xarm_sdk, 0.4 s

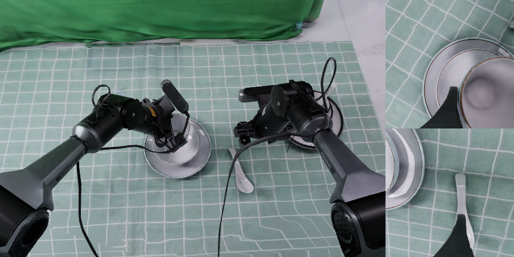R 329 -184 114, 4 11 -99, 16 -98 -11, 66. L 352 15 123, 24 -43 -87, -86 -51 1, 72. Camera -12 -10 885, 43 -3 -90, -1 -100 2
right.set_servo_cartesian([328.9, -184.1, 113.6, -173.9, -3.4, 8.7])
right.set_gripper_position(566)
left.set_servo_cartesian([351.6, 15.3, 123.2, 179.0, -29.2, -58.6])
left.set_gripper_position(622)

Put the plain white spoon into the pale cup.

right.set_servo_cartesian([311.3, -166.2, 98.2, -173.2, 1.1, 11.5])
left.set_servo_cartesian([352.4, 12.6, 130.2, 179.9, -30.9, -59.1])
left.set_gripper_position(504)
